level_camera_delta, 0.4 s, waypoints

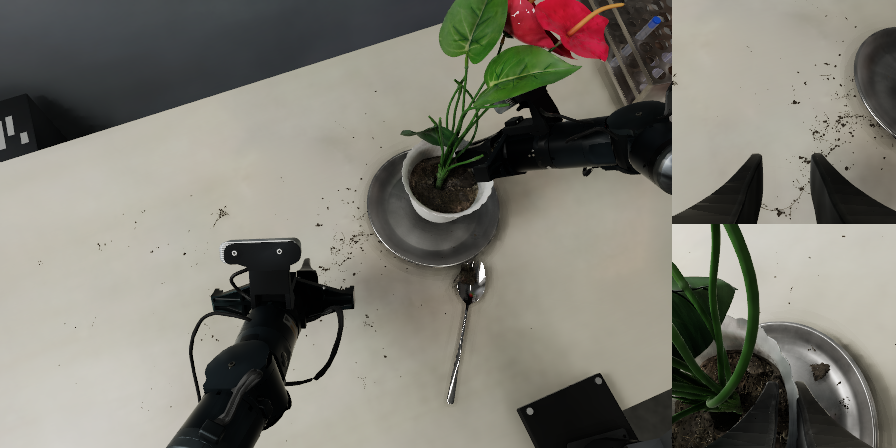R 187 647 376, -66 69 30, 68 37 63, 8. L -54 638 203, 10 70 70, 99 -12 -2, 27. Camera 749, 0 92 38, 100 0 0

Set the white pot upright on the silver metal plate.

R499511500500499500492 L500500500500500500501
